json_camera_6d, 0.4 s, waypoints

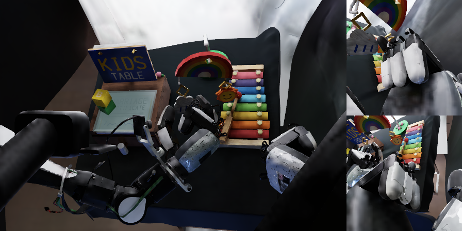R 245 51 635, 44 -35 83, 90 21 -39, 65, tips 10 112 77, 10 22 83, 17 73 10, 36 72 1, 51 71 -11. L 25 -21 753, 0 -50 86, 91 -35 -20, 49, tips 38 -108 75, 36 -33 78, 22 -73 14, 35 -72 0, 48 -70 -14. Camera 724, -22 -55 -80
{"right": {"position": [0.245, 0.051, 0.635], "rotation": [0.037, -0.913, -0.406, 0.897, 0.210, -0.389], "gripper": 0.065, "thumb": [0.010, 0.112, 0.077], "index": [0.010, 0.022, 0.083], "middle": [0.017, 0.073, 0.010], "ring": [0.036, 0.072, 0.001], "little": [0.051, 0.071, -0.011]}, "left": {"position": [0.025, -0.021, 0.753], "rotation": [-0.409, -0.788, -0.461, 0.913, -0.354, -0.204], "gripper": 0.049, "thumb": [0.038, -0.108, 0.075], "index": [0.036, -0.033, 0.078], "middle": [0.022, -0.073, 0.014], "ring": [0.035, -0.072, 0.000], "little": [0.048, -0.070, -0.014]}}

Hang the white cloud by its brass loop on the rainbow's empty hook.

{"right": {"position": [0.245, 0.052, 0.635], "rotation": [0.038, -0.914, -0.404, 0.897, 0.209, -0.389], "gripper": 0.071, "thumb": [0.010, 0.111, 0.077], "index": [0.010, 0.023, 0.083], "middle": [0.017, 0.073, 0.010], "ring": [0.036, 0.072, 0.001], "little": [0.051, 0.071, -0.011]}, "left": {"position": [0.022, -0.027, 0.749], "rotation": [-0.417, -0.772, -0.480, 0.909, -0.357, -0.215], "gripper": 0.000, "thumb": [0.038, -0.108, 0.075], "index": [0.036, -0.032, 0.079], "middle": [0.022, -0.073, 0.014], "ring": [0.035, -0.072, 0.000], "little": [0.048, -0.070, -0.014]}}
